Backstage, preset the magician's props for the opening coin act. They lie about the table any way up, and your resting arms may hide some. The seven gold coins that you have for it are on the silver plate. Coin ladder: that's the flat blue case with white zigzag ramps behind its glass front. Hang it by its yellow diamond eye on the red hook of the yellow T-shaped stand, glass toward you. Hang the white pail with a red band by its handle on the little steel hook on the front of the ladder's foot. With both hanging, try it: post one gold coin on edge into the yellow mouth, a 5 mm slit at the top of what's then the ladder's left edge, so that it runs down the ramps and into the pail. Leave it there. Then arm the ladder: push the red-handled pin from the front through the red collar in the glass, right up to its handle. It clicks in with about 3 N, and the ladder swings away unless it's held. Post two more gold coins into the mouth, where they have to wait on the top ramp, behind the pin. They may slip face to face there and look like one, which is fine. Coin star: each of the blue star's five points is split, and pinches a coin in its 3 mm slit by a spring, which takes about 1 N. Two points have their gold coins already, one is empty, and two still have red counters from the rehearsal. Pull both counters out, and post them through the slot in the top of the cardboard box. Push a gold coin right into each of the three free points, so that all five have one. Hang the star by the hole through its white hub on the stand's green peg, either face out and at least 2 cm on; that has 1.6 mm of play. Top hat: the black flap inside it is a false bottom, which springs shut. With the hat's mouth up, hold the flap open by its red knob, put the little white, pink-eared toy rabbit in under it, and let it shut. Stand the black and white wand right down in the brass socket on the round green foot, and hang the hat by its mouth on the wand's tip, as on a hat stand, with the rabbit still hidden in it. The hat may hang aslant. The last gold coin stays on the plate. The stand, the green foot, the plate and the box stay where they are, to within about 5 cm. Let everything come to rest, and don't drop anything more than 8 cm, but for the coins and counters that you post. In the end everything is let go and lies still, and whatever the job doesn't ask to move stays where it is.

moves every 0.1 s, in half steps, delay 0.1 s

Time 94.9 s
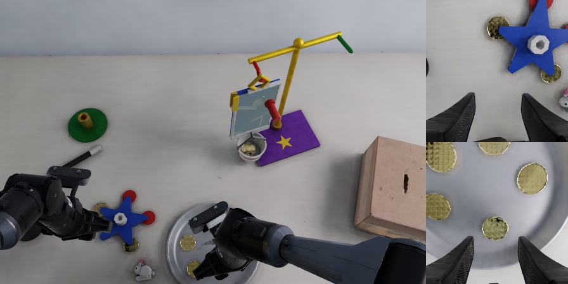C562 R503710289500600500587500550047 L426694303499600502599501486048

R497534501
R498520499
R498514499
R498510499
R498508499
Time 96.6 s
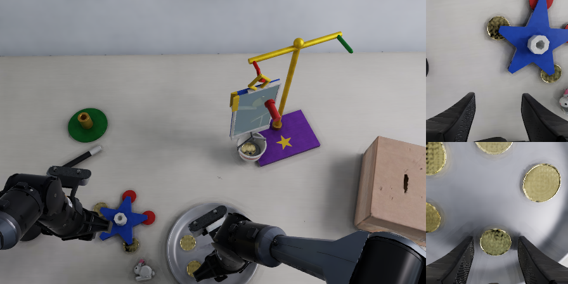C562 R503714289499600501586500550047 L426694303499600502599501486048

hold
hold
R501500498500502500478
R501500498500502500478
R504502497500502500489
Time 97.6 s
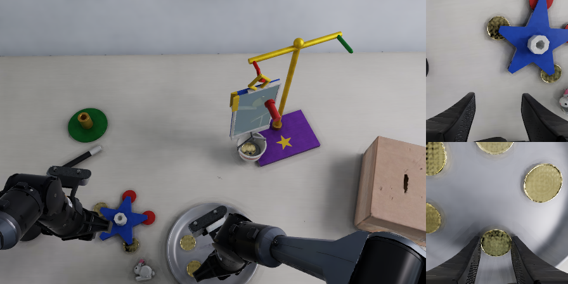C562 R503714289499600501587501550032 L426694303499600502599501486048

R503486499
R496472503501498503490
R488456507502496505490
R463446520508490520490
R439438533514486534490
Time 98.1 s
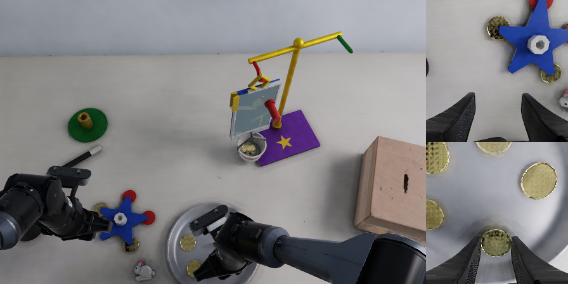C562 R501710289495600502586503552032 L426694303499600502599501486048

R408434560528480552490
R386430582540476564490
R383418607556476568490
R390406620567478567490
R418390631578486559490
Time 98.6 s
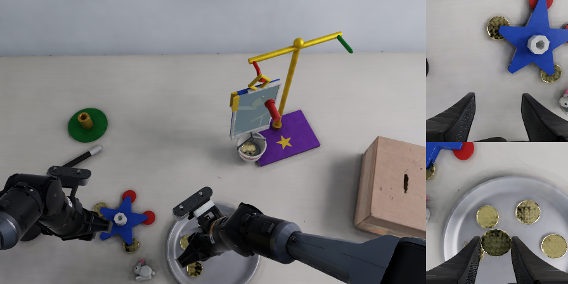C562 R483700304459588522573517566032 L426694303499600502599501486048

R440376635583492552490
R469364634586502542490
R491356632591506533490
R520352626591518523490
R543350621590526516490
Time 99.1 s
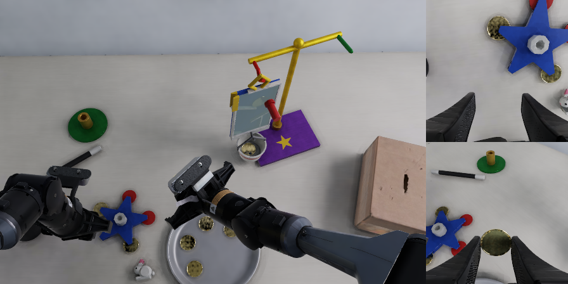C562 R477677332439545566571494570032 L426694303499600502599501486048

R566350606589534506490
R583352594584540501490
R586368574572538498490
R585384558563538495490
R566412537545530495490
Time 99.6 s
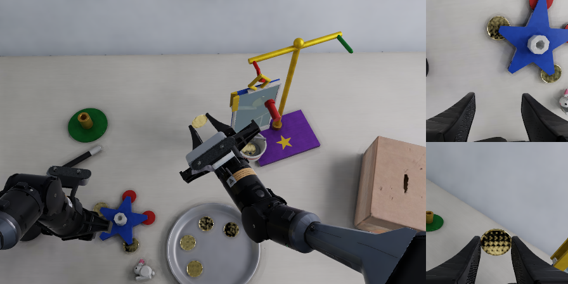C562 R492654349458506590584464541032 L426694303499600502599501486048

R549432522533522496490
R530452512521512499490
R516464508513506502490
R509472504508504502490
R505474503508502502490
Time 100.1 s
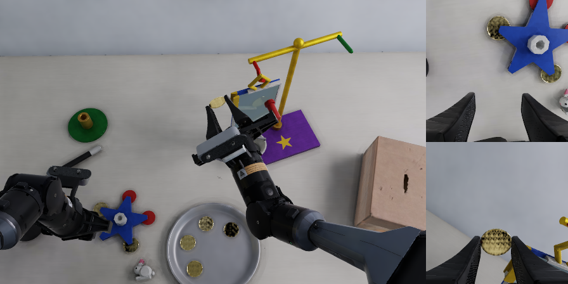C562 R496650351464499593585459533032 L426694303499600502599501486048

R504474504507502504490
R504474504507502504490
R503478504505502503490
R501482503
R499488502
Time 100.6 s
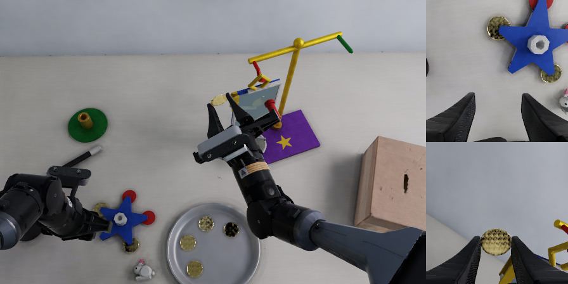C562 R497648351464497593586459531032 L426694303499600502599501486048

R499494502
hold
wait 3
R504500502
R506500501
R512500504
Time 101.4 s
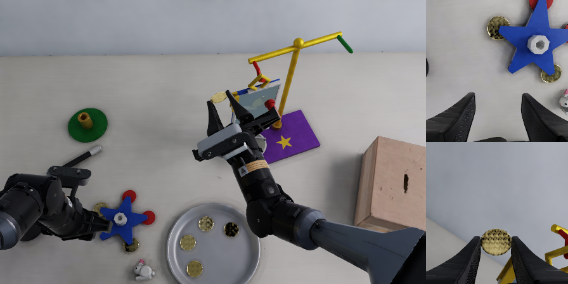C562 R497647352465496594586459530032 L426694303499600502599501486048

R513502504
R520504505
R521508503
R521510503
R521512503
